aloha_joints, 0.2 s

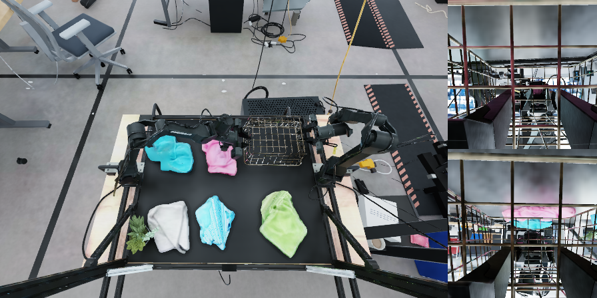R joints -103 90 39 -65 -62 59, 186 -346 111, 1 91 -42, -100 0 -3, 35. L joints 21 122 77 16 17 -168, 156 -103 115, 1 -89 -47, 100 -1 4, 35. Camera -247 14 910, 42 0 -91, 0 -100 0
[0.370, 2.127, 1.348, 0.273, 0.302, -2.928, 0.43, -1.800, 1.563, 0.677, -1.134, -1.080, 1.038, 0.44]

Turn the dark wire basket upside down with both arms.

[0.375, 2.168, 1.337, 0.293, 0.323, -2.939, 0.00, -1.804, 1.617, 0.644, -1.053, -1.067, 1.060, 0.00]
